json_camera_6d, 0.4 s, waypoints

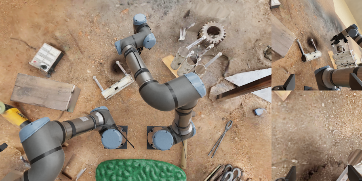R 32 -261 1178, 3 43 90, -30 86 -41, 87. L -595 247 747, 57 -56 60, 61 -20 -77, 88. Camera 1257, -1 -21 -98
{"right": {"position": [0.032, -0.261, 1.178], "rotation": [0.953, 0.256, -0.158, -0.300, 0.863, -0.406], "gripper": 0.087}, "left": {"position": [-0.595, 0.247, 0.747], "rotation": [-0.553, -0.802, -0.225, 0.606, -0.201, -0.770], "gripper": 0.088}}

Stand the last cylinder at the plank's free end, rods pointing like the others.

{"right": {"position": [-0.082, -0.143, 1.194], "rotation": [0.960, -0.191, 0.205, 0.238, 0.943, -0.234], "gripper": 0.087}, "left": {"position": [-0.596, 0.247, 0.747], "rotation": [-0.553, -0.802, -0.226, 0.606, -0.200, -0.770], "gripper": 0.088}}
